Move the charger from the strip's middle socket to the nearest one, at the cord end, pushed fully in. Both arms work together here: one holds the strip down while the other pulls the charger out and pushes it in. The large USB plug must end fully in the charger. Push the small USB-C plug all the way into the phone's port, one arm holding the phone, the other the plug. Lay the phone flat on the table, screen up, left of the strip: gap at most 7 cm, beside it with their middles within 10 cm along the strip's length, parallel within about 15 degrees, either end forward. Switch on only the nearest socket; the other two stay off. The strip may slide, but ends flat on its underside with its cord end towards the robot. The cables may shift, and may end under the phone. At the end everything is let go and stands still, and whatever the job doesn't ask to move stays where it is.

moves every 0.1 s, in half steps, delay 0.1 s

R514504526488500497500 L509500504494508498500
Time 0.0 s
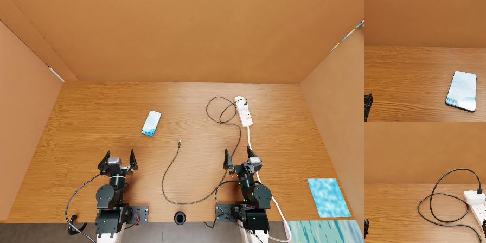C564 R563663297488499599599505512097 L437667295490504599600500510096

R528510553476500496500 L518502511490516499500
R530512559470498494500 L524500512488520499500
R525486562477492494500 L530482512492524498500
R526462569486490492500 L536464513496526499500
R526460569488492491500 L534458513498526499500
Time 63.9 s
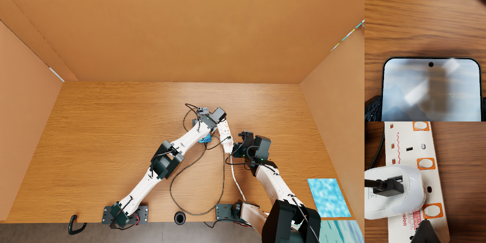C564 R573700314482577562598519504000 L532711349492585552599500515076

L493504511505494503490
L493504511505494503490
L495504511506496502490
L494504509506496502490
L494504509505496503490
L492506506505496503490
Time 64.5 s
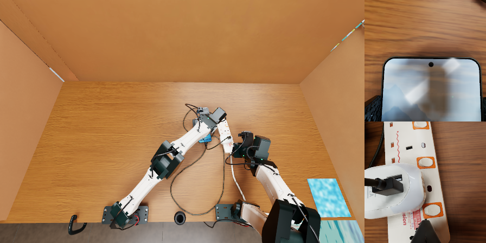C564 R573701314482577561598519504000 L532711349492585552599500515076

L492504508505496503490
L492504506503496503490
L492504506503496503490
L492504506503496503490
R500506508 L497502503501498502520
R498514516 L500500500500500500520
R499520520 L501500502500500500514
R499520520500498500500
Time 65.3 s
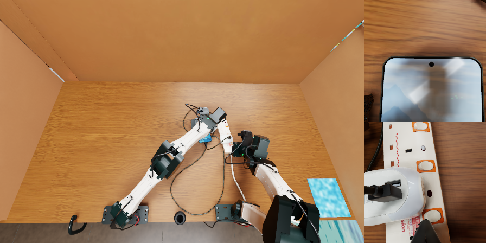C564 R573702315482577562598519504000 L532711349492585552599500516095

R502510517
R501500511 L501498502
R502494509 L501468502
R502498509 L501438502
R502502509 L503414505
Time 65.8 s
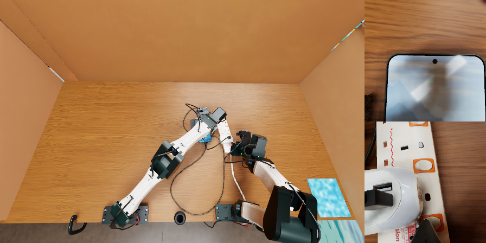C564 R573705317482577561598520504000 L532709348490586551599502516095

R500506506 L500406508505502495500
R499514496496500501500 L484418500505508497500
R497520487492500500500 L469426494505514497500
R496526483489500501500 L447422482502522499500
R496532476487500501500 L430404482505528497500
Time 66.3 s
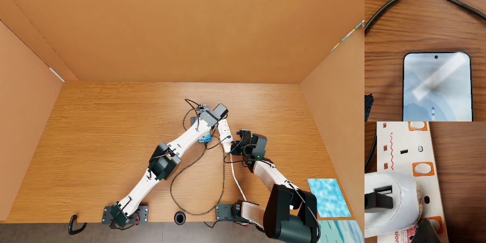C564 R573705318482576563598519505000 L529699345493586550599502511095

R496532476485500500500 L436412492507522496500
R498532477487500501500 L431426488505526497500
R497528479487500501500 L427444479502530501500
R498528477487500501500 L434456475499528502500
R499512487494502500500 L431446478504530499500
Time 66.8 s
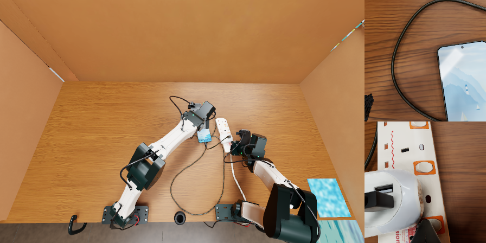C564 R573705318482576562598519505000 L517690342501586551600500499095

R501494496501504498500 L429440478507532498500
R501488498 L436446477504530499500
R501470498 L433444479504530499500
R503452497 L430448474504534499500
R504442507507500498500 L437454473504530499500
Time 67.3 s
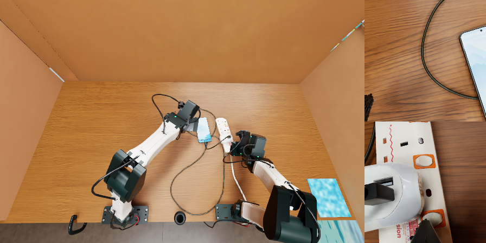C564 R572706316483578559598520503000 L504684338509586550599499483095

R508426518514496495500 L462458486507524498500
R510422517516492494500 L487468493507516498500
R513422507519482490500 L496480493505512497500
R512424503524472488500 L493482494505508497500
R514428495527464484500 L493480496505506497500
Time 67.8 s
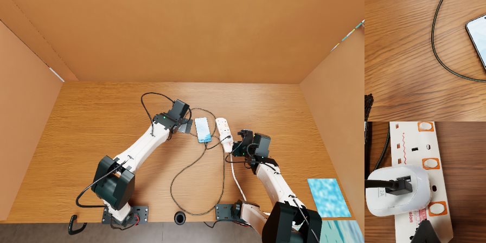C564 R573697314482578560598517508000 L499682335514586549597499474095

R512430493529458483500 L490478497505504497500
R510432494531456483500 L490476499507502498500
R507436498531458483500 L490476499507502498500
R502440499528462487500 L490476499507502498500
R501448502521472489500 L490476499507502498500
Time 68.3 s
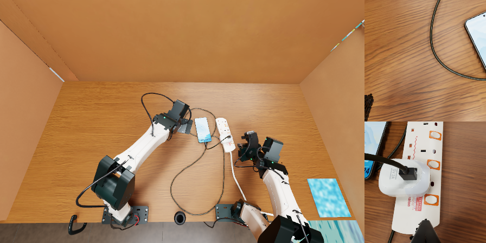C564 R575691310475573563596509527000 L499682335514586548596499473095

R503450505521476491500 L490476499507502498500
R505452505521478491500 L490476499507502498500
R506452502521478491500 L492478500
R506450502521476491500 L494486500
R506448502521476491500 L496496499
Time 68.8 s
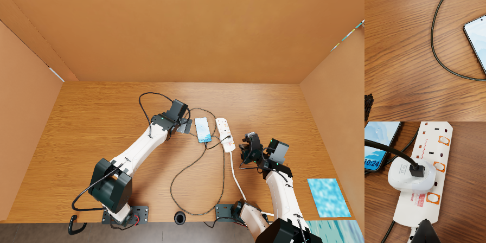C564 R576688308470571564592504538000 L498679335516585551596499473095

R505452505518482492500 L498504499
R502458509518486494500
R502462509516492496500
R502466509513494497500
R504466509511496497500
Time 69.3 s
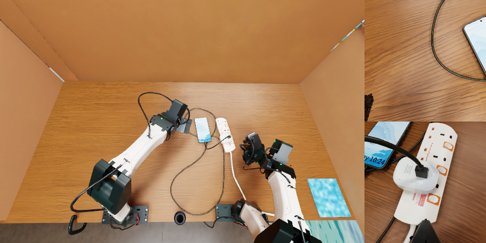C564 R576686308467569564589500545000 L498678335516585551596499472095

R504468509511496497500
R504468509511496499500
R504468509511496499500
R504468509511496497500
R504468509511496499500
R504468509511496499500
R504468509511496499500
R504468509511496499500
R504468509511496497500
R502474507509496498500
R501484502506498500500
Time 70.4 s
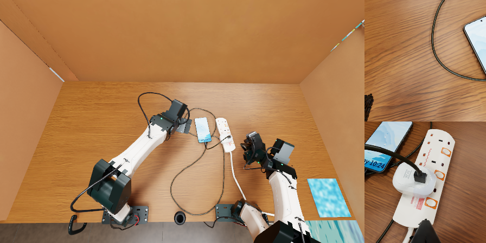C564 R576683309467567566589498546000 L498678335516585551596499472095

R502490501
R502490501
R499492502
R499492502
R500492500
R502492501
R500492500
R501492502
R501492502
R502492501
R500492500
R499492502502500499540
R499492502502500499540
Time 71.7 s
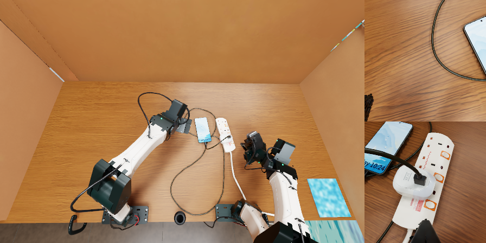C564 R576683309467567567589498546008 L498678335516585551596499472095

R502492501502500499540
R502494501502500499540
R500494500502498499540
R500494500502500501529
R501494502502500501513
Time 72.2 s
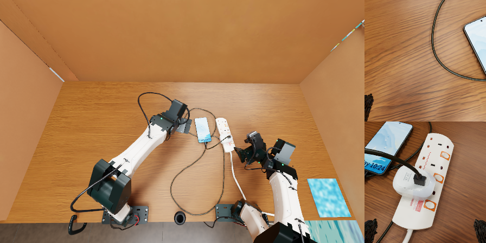C564 R576683309467567567589497546087 L498678335516585551596499472095

R499494502
R500494500
R500494500
R500494500
R500494500
R500494500
R502494501
R502496501
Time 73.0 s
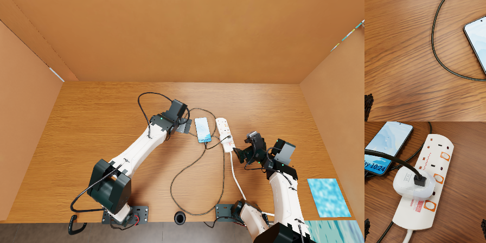C564 R576683309467566567589497546095 L498678335516585551596499472095

hold
hold
hold
hold
hold
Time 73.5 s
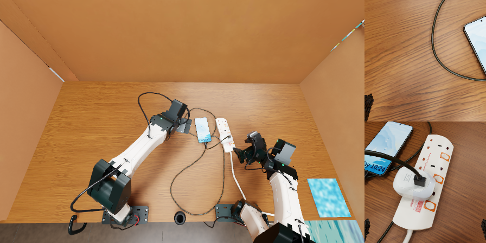C564 R576682309467566567589498546095 L498678335516585551596499472095

hold
hold
hold
hold
hold
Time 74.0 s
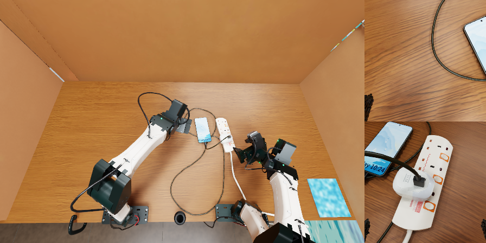C564 R576682309467566567589497546095 L498678335516585551596499472095

hold
hold
hold
